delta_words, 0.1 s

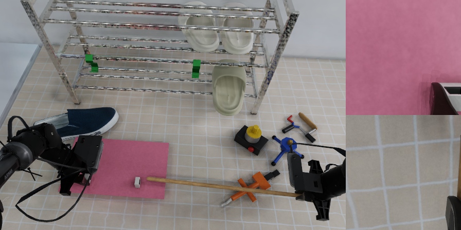R 344 705 237, -16 98 11, 11 -9 99, 10. L -244 711 288, 21 98 -2, -8 -1 -100, 22. Camera 764, 0 81 58, 100 0 0

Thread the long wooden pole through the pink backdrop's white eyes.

R left 4 up 1 near 2 ccw 1 close 10 L left 1 up 5 near 2 tipaway 1 close 22
